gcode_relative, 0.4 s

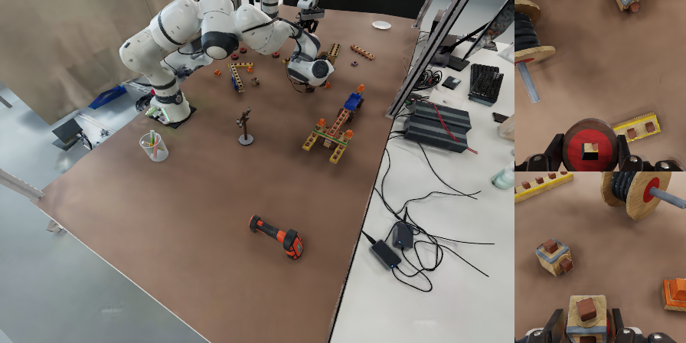R 538 7 40, -25 69 -68, 94 33 0, 48. L 374 246 153, 0 0 -100, -75 -66 0, 51. Camera 821 -1087 765, -29 48 -83, 87 49 -2

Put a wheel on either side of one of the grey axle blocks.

T1 G91 G1 X4.1 Y-13.1 Z11.4 A0.0 B0.0 C0.0 S47.8
T2 G91 G1 X0.0 Y0.0 Z0.0 A0.0 B0.0 C0.0 S10.8
